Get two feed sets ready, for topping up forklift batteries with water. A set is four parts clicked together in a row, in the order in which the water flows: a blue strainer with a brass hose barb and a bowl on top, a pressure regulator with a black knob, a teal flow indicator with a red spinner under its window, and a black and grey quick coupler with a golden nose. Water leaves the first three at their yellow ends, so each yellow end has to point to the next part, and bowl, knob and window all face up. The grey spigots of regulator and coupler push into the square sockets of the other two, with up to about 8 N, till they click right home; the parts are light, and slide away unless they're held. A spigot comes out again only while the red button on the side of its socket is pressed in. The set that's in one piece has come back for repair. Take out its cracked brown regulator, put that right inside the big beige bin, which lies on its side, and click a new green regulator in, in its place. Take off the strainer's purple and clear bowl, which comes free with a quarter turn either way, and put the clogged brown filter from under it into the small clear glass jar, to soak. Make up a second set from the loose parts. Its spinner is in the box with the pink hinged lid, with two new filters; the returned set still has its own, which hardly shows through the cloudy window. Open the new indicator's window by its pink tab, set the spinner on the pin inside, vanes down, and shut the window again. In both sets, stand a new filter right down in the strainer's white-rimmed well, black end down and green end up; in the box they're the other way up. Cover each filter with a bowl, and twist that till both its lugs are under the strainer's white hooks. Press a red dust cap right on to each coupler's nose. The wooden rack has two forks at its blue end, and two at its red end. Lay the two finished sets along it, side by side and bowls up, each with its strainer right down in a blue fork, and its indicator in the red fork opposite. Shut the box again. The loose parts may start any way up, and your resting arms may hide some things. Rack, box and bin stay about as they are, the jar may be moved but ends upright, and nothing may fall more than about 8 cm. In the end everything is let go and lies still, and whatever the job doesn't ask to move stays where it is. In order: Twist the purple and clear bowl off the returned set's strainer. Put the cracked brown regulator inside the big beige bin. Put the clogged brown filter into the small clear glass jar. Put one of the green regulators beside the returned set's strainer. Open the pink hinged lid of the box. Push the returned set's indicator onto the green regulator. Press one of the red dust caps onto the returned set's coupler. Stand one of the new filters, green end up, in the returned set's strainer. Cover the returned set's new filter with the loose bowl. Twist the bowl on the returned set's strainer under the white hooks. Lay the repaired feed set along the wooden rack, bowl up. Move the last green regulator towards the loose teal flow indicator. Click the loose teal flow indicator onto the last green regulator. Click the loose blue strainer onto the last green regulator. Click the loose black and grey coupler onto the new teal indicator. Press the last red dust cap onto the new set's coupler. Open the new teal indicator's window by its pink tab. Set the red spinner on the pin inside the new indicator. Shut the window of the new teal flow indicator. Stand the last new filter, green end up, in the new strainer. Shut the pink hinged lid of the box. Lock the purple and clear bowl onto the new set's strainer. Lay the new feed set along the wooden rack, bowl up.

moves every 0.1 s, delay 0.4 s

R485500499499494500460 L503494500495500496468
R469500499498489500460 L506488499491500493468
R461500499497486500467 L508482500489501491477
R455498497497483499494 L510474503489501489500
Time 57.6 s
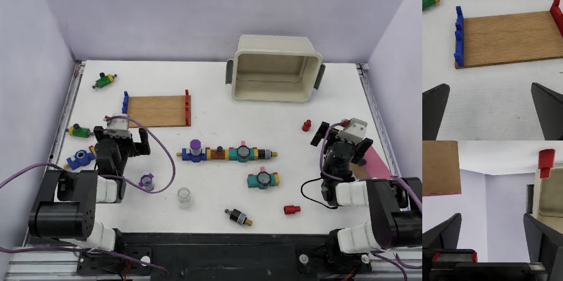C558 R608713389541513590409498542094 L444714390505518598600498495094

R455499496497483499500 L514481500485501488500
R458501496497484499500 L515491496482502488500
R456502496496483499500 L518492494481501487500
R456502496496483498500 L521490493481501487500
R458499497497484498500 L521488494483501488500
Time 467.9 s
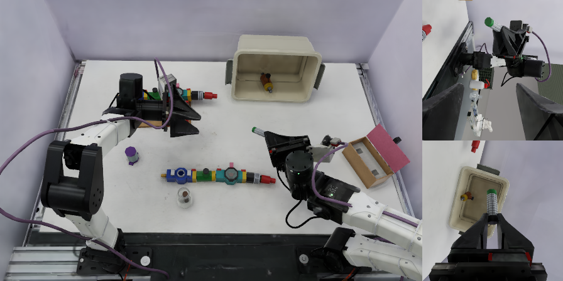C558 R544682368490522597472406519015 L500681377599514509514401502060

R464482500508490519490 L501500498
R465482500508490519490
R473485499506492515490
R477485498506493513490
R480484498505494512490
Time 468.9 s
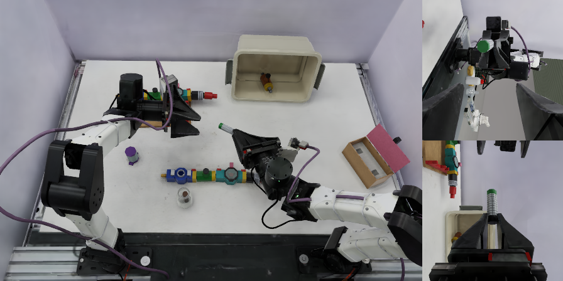C558 R523682370470506595502400507015 L500680375599511506511401503060

R485491497503495507490
R487491498503495506490
R490489498503496505490
R493488498503497503490
R494489498502498502490
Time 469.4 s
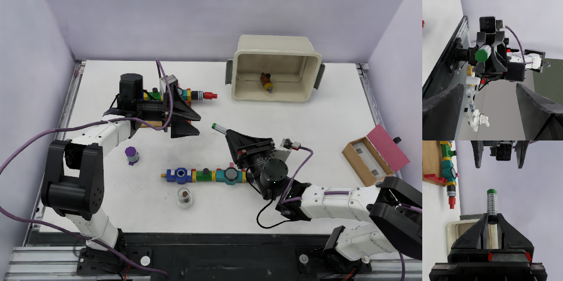C558 R519683370466502594509401506015 L500680375599511506511401503060

R495491498502498502490
R495491498
R495491499
R496493499
R497493500
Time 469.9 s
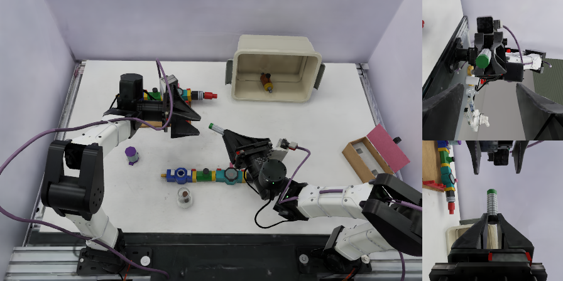C558 R518682370464501593511401505015 L500680375599511506511401503060

R498494500
R499496500
hold
hold
hold
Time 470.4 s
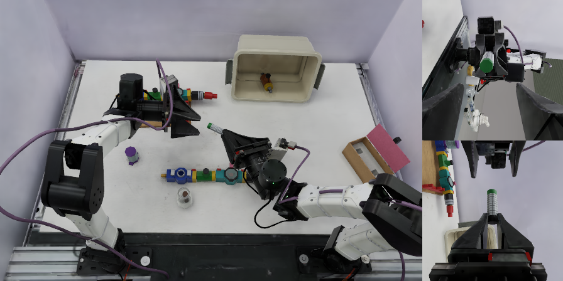C558 R517681369462499593513401504015 L500680375599511506511401503060

L503500500
L506500501
L506500501500499501500
L507499502
L507500502
L507499503
L508500502
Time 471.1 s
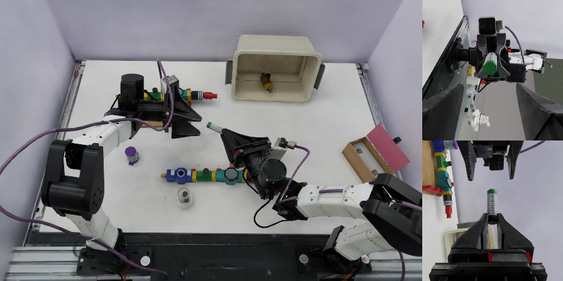C558 R516680369462499593513401504015 L501680375599511505511401503060

L508500503
L507501503
L507501503
L508501503
L507501503
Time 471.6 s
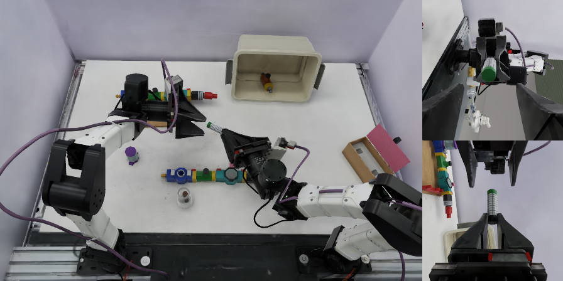C558 R516680369462499593513401504015 L504680375599512506512401502060

L507501503
L507501504
L507501504
L505501503
L502500503
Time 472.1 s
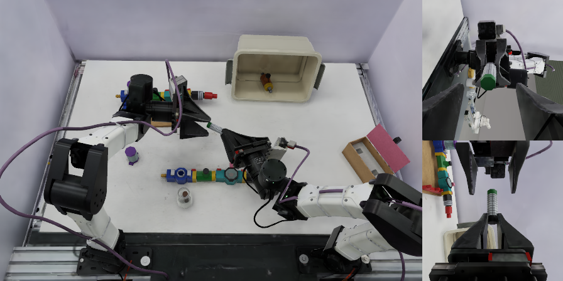C558 R516680369462499593513401504015 L507680375599512505512401503060

L500499503
L500499503
L500500503
L500500502
hold
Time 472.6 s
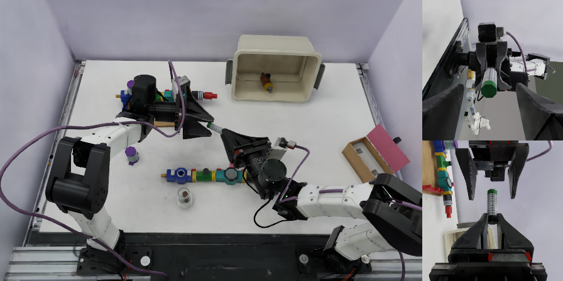C558 R516680369462499593513401504015 L508681375599512506512401503060

hold
hold
hold
L500500500500500500460
L500500500500500500460
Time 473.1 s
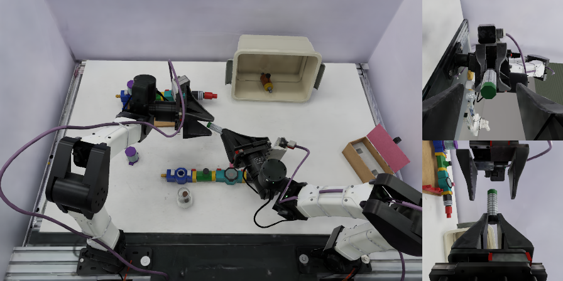C558 R516680369462499593513401504015 L509680376599512507512401503060

L500500500500500500460
L500500500500500500479
L500500500500500500484
L500500500500500500486
L500500500500500500486
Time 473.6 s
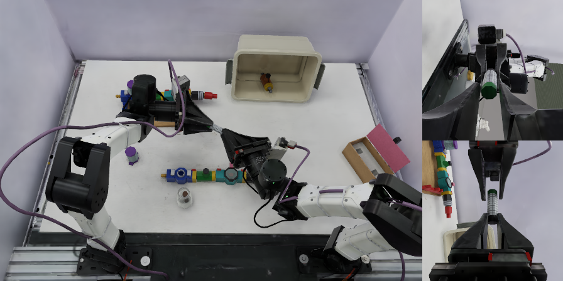C558 R517680369462499593513401504015 L509680376599512507512401503019

L500500500500500500486
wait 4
R500500500500500500520
R500500500500500500520
R500500500500500500519
R500501500
R500500500
hold
